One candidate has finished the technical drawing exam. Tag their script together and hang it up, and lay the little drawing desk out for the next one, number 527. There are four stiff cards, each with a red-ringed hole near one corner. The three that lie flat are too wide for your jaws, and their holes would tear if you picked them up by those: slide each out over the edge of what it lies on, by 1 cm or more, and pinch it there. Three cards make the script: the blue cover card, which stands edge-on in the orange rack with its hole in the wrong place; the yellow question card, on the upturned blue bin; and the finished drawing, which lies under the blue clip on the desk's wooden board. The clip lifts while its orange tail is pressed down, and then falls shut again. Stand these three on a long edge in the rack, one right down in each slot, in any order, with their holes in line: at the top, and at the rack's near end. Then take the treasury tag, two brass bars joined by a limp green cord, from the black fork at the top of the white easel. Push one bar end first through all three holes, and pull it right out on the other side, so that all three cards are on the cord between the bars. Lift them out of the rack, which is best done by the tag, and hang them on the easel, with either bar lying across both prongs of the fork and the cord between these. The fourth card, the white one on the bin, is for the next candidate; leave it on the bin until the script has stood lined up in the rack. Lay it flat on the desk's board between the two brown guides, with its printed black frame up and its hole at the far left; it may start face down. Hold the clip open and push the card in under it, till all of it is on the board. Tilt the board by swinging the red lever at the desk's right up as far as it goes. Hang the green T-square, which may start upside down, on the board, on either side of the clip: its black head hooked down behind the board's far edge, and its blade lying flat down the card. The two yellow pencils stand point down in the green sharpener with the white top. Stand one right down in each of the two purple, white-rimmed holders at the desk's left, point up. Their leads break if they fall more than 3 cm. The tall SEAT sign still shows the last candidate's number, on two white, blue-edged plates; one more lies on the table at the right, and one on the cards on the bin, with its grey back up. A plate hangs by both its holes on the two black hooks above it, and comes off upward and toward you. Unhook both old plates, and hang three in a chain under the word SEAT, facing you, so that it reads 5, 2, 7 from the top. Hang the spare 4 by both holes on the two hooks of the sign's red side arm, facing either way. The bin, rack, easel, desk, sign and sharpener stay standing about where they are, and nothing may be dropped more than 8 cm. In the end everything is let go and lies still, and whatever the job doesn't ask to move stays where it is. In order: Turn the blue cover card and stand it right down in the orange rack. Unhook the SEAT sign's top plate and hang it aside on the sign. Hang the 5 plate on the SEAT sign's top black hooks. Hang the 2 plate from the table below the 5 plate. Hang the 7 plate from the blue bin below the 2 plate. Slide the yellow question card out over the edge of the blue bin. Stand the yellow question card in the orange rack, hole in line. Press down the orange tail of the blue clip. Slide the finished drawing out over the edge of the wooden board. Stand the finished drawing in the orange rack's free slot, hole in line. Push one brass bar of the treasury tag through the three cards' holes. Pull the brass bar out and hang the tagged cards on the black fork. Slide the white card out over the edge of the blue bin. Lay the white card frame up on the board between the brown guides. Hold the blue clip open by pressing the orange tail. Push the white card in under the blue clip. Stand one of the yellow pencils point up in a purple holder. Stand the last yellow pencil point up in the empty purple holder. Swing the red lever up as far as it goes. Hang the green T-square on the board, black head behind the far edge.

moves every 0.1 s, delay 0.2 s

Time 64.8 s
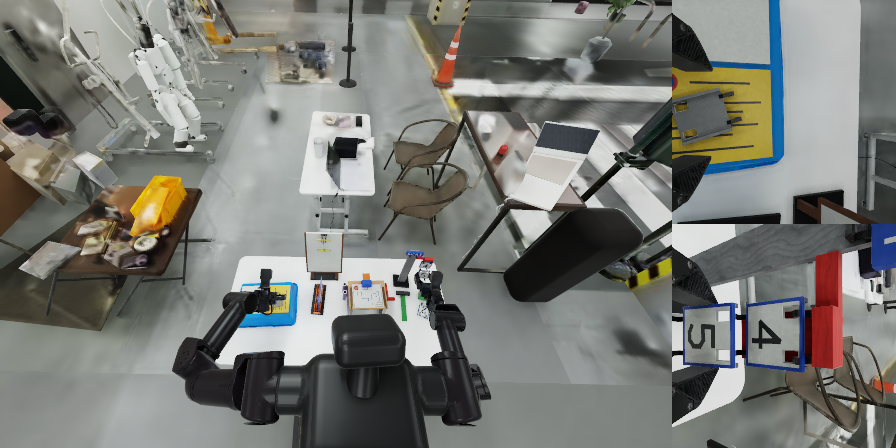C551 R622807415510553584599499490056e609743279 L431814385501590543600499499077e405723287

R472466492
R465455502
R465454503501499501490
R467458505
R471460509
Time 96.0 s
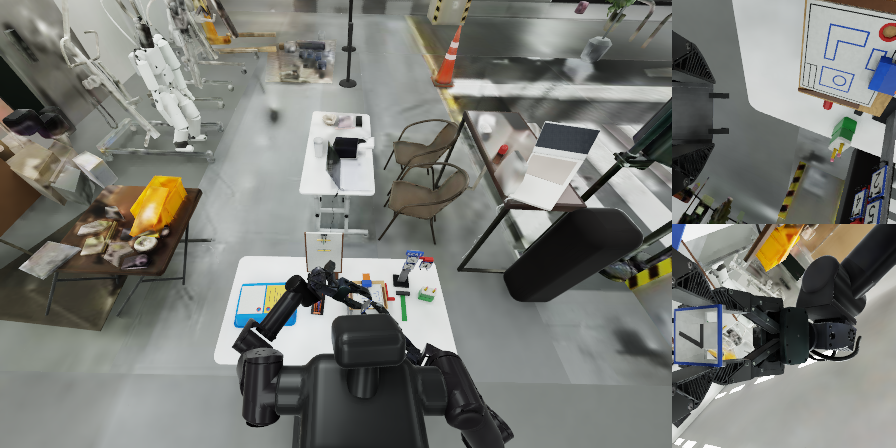C551 R538763356434478571560427532055e613739249 L541769360580558485559426532056e439740306

L500501500500500500516
L500500501500500500507
hold
hold
hold
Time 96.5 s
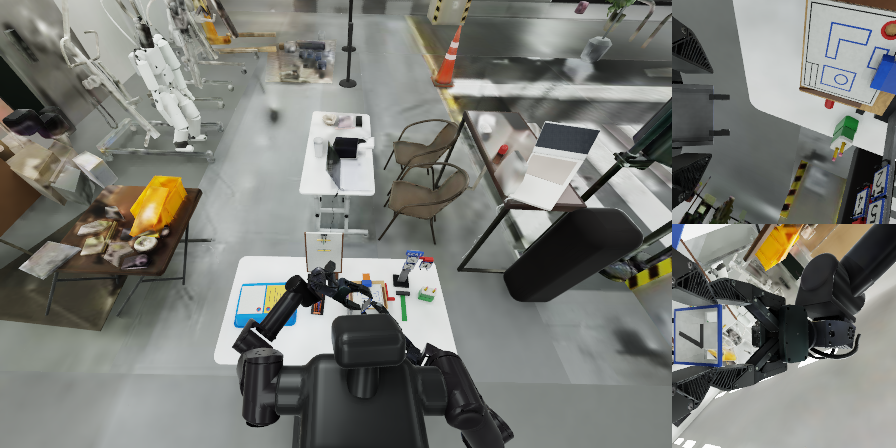C551 R538763356434477571560427532055e613739249 L541769359580558485559426532074e439740306

hold
L487492503
L474485505
L471485508501499502500
R507506507496503502490 L471499511504499505500
R515512515491505503490 L470510513506499506500
R518515518489506503490 L467516516507498507500
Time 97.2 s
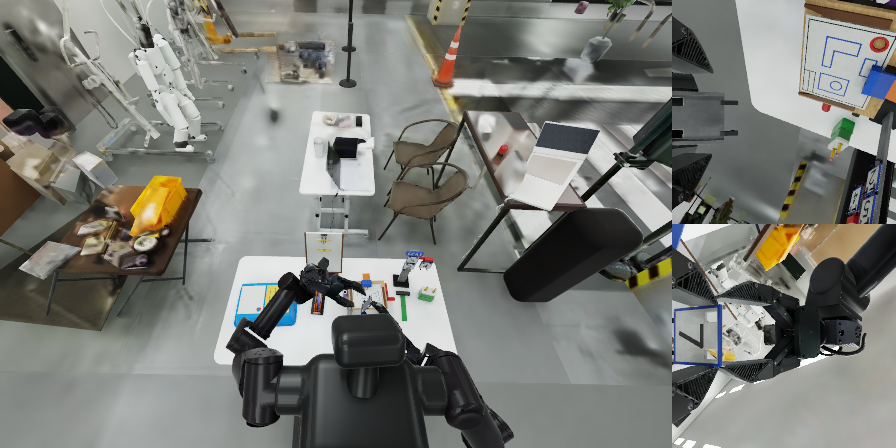C551 R539763356434478572560427532055e613739249 L533765361580559485560426531074e434737307

R511509510494504502490 L479510510504498505500
R511509509494504502490 L480510510504499505460e487491501
R515512514491505503490 L475514512506499507460e487490502
R518514517490506504490 L467518516507498509460
R511509510494504503490 L480511510504499505460
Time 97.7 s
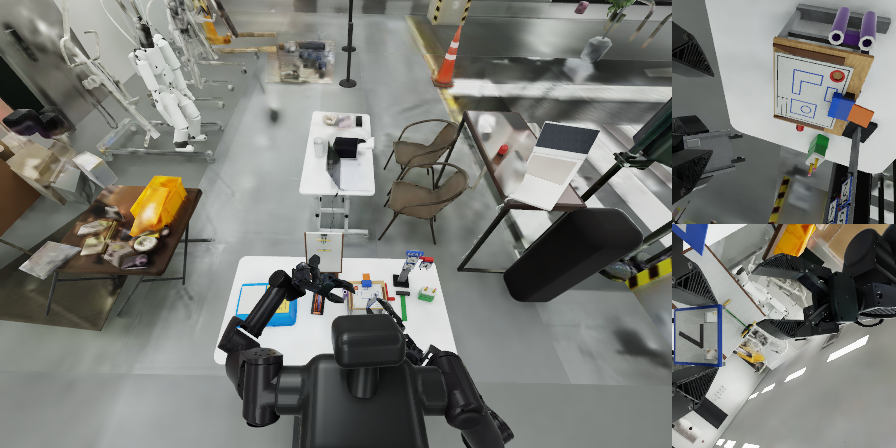C551 R546769363442486580567436537056e613739249 L521771367574567493566430525058e428734307

R511509510493504502490 L479511510504499505463
R515511515491506503490 L474514513506499506474
R518512517490506504490 L468517516507498507490
R510508510494504503490 L479511510504499505500
R511507511494504502490 L480511509504499505500
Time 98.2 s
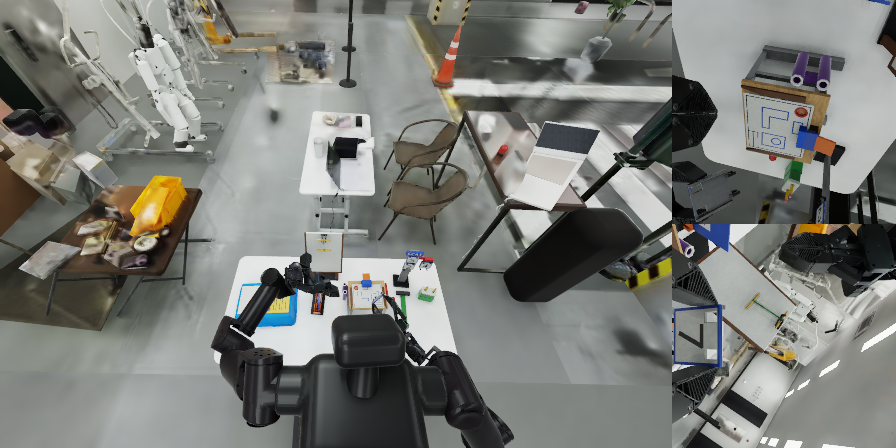C551 R554775370450495586574446540056e612739248 L509779374566575501574435519000e424732307

R515511515491506503490 L474515513505499507500
R518512517490506503490 L468517515506498508500
R510507510494504502490 L479510510504499505500
R511506511494504503490 L480509509504499504500
R514510515491505504490 L474515512506499506500
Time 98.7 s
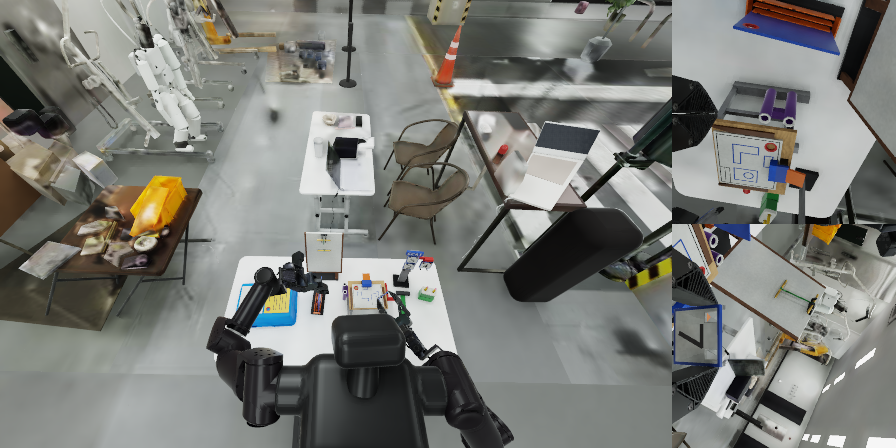C551 R562781376458506590580455541056e612739249 L496786380557581510580442515000e421730306

R518512518491506503490 L468517515507498508500
R510505512495504502490 L480511508503499505500
R511505512495505503490 L480511507503499505500
R515509516493507504490 L474515512505499507500
R518511519492508504490 L469517514506499508500
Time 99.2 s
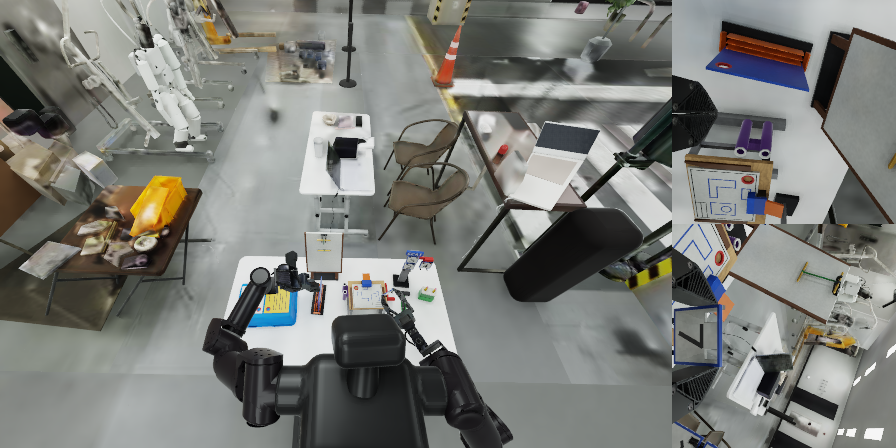C551 R568786382464516592585465539056e612739249 L486792386550585518585448511000e419729305

R510504513496505503490 L480510508503500505500
R510504513497506503490e490506503 L480510508503500505500
R515510516494509504490 L474514513504499507500
R518512519493510505490 L468518514504499509500
R511504513497506503490 L481510509503499506500
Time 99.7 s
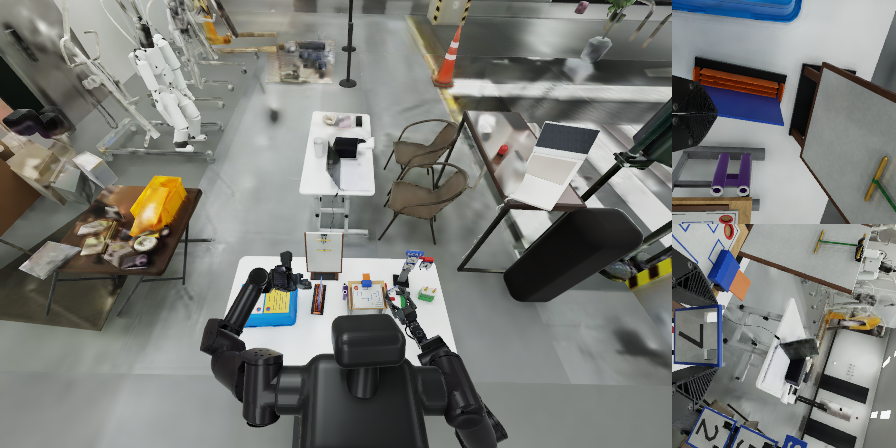C551 R576792388474525593591474533056e609741251 L475799392540588525590457507000e418727305

R511505513497506503490 L481509509503499506500
R515511516494509504490 L475514512504500508500
R518511519493510504490 L469518514505500509500
R511504514497506503490 L480510509503499505500
R512504514497506503490 L480511508503499505500
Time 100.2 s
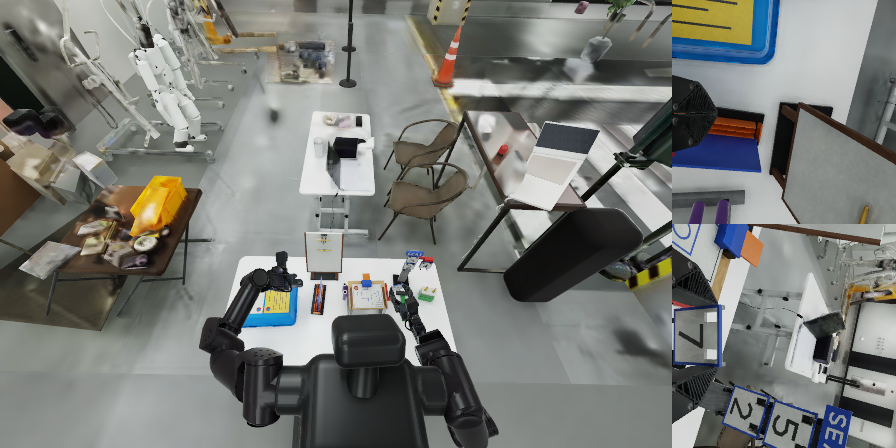C551 R583798395485534593596483522056e605744255 L462806398528590532595469505000e417726306

R515510516494509504490 L474514513504499508500
R518510520493510504490 L468517513504499510500
R510504514497506503490 L482510509503500505500
R511504514497506503490 L483511508503500505500
R515511515494509504490 L474514512505500508500
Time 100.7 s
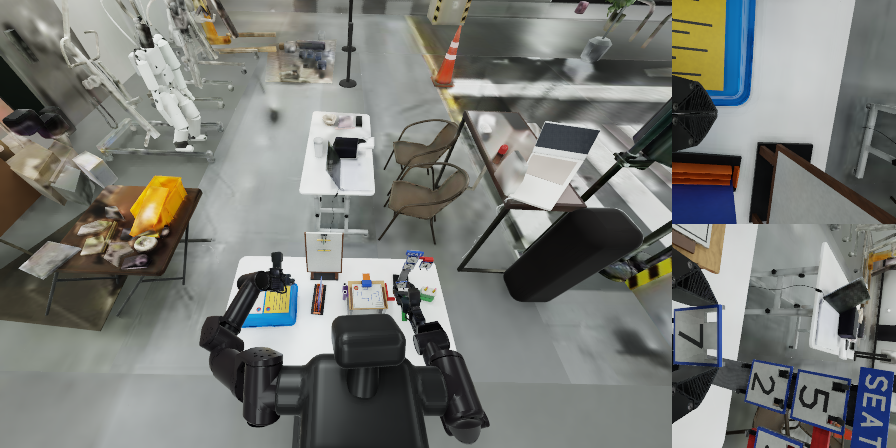C551 R591803401495542591599490510056e602747262 L451813404517591539598480505000e417726307

R518510520494510505490 L470517514505499509500
R510504515497506503490e500500517 L482511508502499505500
R509503514497505502490e503499517 L485510507502500504500
R509506513496505502490 L482510510504500506500
R509504514497505502490 L481511508503500506500
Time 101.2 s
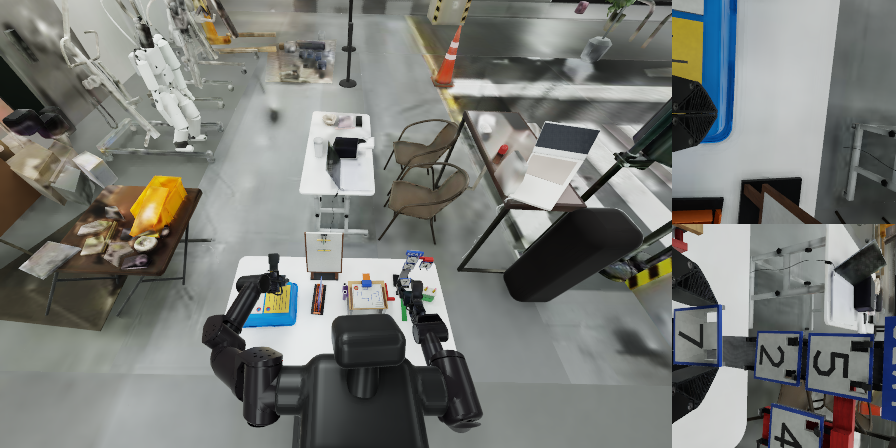C551 R598808407503549587600497498056e599748269 L440820409506589545599491504000e419726308

R507503512498504502490 L487509507502500504500
R506502510498503502490 L488507507502500504500e507504502
R505502509499503502490 L491505506502500503500
R502500506 L497503502
R500500506e507497507 L498502500
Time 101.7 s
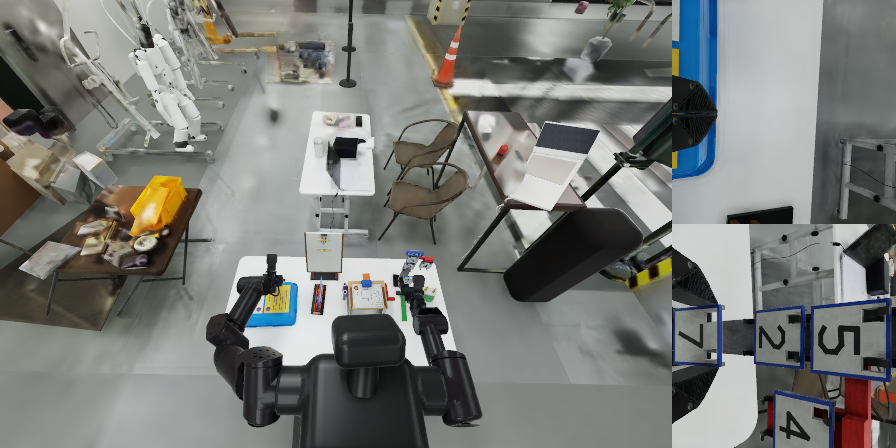C551 R602811412507554584600499492056e599748276 L432824414499587549600499504000e421727310

R500499507e508496509
R502498509
R500498509
R500498509
R499498507
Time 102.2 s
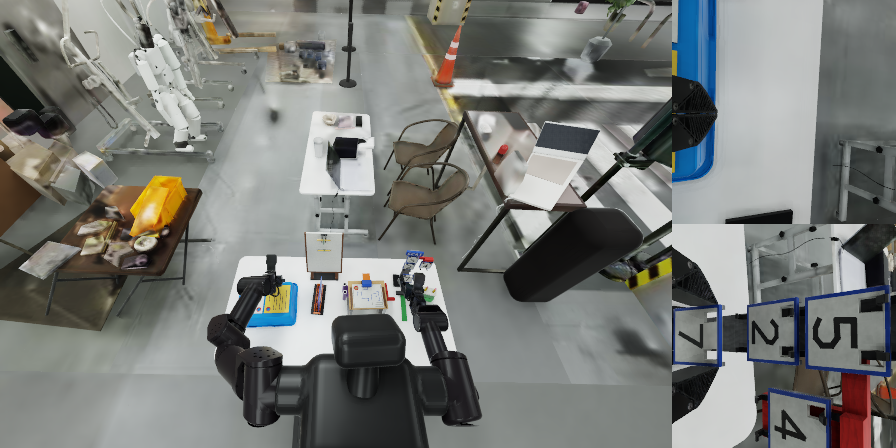C551 R603811415508554584600500490055e600747279 L431824414498587550600500504000e421727310

R499499505
R498499502
R498499501
R498499501
hold
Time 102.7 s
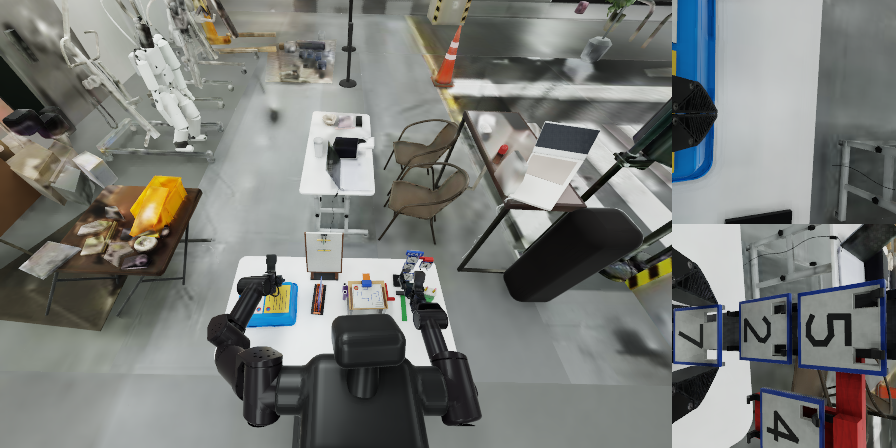C551 R603811417508554584600500490055e600747281 L431824414498587550600500504000e421727310

hold
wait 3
R499500503
R498499507
R499499508
R500499508
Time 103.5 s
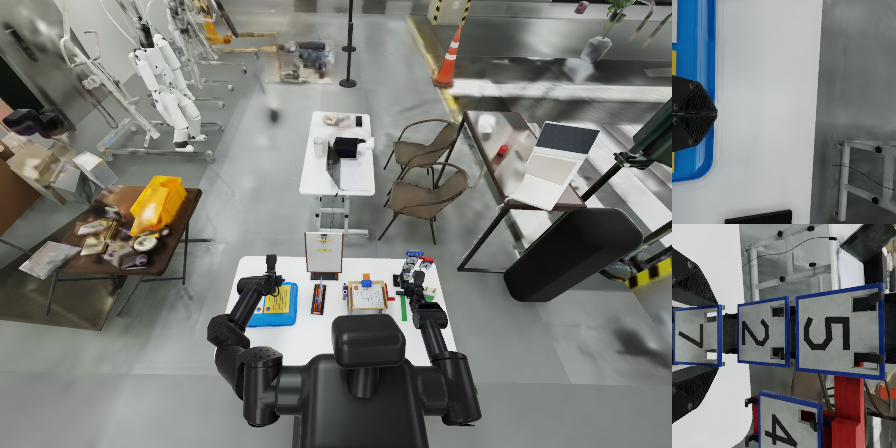C551 R603811417508554584600500490056e600747282 L431824414498587550600500504000e421727310

R500500506
R500499506502500500490
R500500506505500500490
R500503505506500499490e500499503
R500505503506500499490e500499504
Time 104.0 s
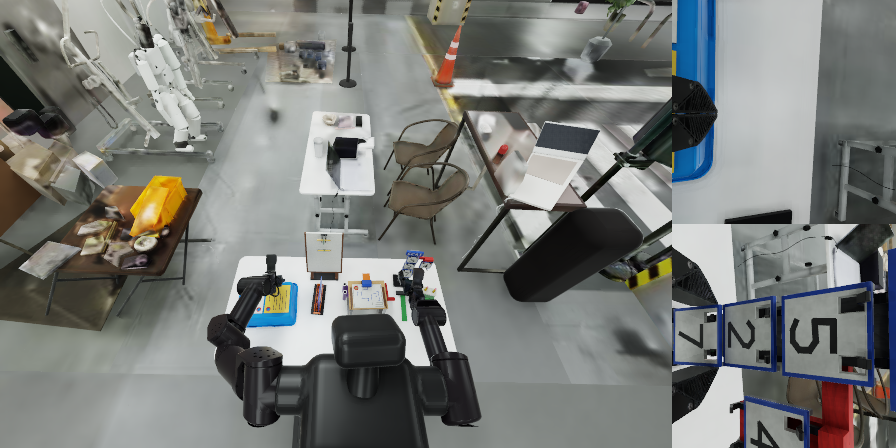C551 R603810421508551586600500490056e599747285 L431824414498587550600500504000e421727310

R502504503507500499490
R503505501507500499490
R500506501507500500490
R500504500503500500490
R500503500
